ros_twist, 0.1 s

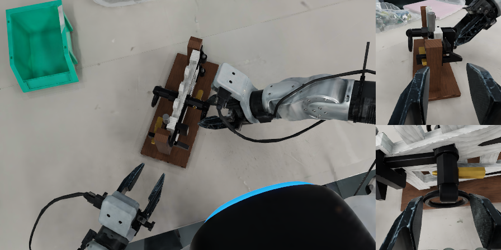R 269 -45 81, 30 72 -62, 76 -58 -29, 46. L 179 86 129, 70 -70 -17, -71 -71 1, 33. Camera 91 48 675, 27 -8 -96, -30 -95 0

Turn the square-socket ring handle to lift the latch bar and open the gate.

right_twist: {linear: {x: 0.009, y: -0.004, z: 0.000}, angular: {x: -0.21, y: -0.33, z: -0.01}}
right_gripper: {position: 0.000}
left_twist: {linear: {x: 0.000, y: 0.000, z: 0.000}, angular: {x: 0.00, y: 0.00, z: 0.00}}
left_gripper: {position: 0.034}
